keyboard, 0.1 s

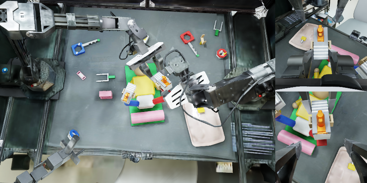R 129 671 206, -29 87 40, 83 2 56, 69. L 87 717 262, 49 60 -64, -80 2 -59, 31. Camera 909, 1 96 28, 100 -1 0

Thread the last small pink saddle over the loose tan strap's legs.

L> x31
